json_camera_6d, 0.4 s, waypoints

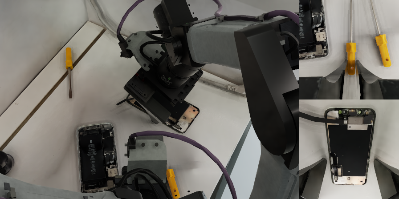R 34 6 832, -34 32 88, 57 -68 47, 86. L -13 172 718, -3 -29 96, 100 -1 3, 14. Camera 710, 0 -56 -83
{"right": {"position": [0.034, 0.006, 0.832], "rotation": [-0.750, -0.659, -0.050, 0.565, -0.679, 0.469], "gripper": 0.086}, "left": {"position": [-0.013, 0.172, 0.718], "rotation": [-0.001, -0.956, -0.295, 1.000, -0.010, 0.029], "gripper": 0.014}}

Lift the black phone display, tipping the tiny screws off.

{"right": {"position": [0.034, 0.010, 0.834], "rotation": [-0.753, -0.656, -0.044, 0.564, -0.679, 0.470], "gripper": 0.065}, "left": {"position": [-0.015, 0.169, 0.706], "rotation": [-0.010, -0.966, -0.259, 0.999, -0.018, 0.027], "gripper": 0.030}}
